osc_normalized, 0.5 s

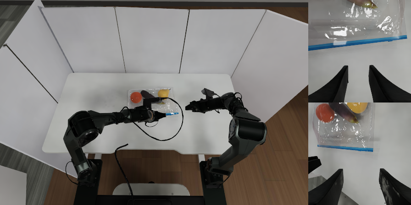R 312 -216 149, 23 64 -73, 18 -77 -62, 50. L 275 -10 117, 40 -21 -89, -2 -97 22, 29. Camera -177 -16 979, 54 0 -84, 1 -100 0

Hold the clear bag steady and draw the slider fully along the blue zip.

[0.168, 0.051, -0.266, 0.191, 0.137, 0.067, 0.00, 0.055, -0.298, -0.228, -0.025, 0.007, 0.054, 0.44]
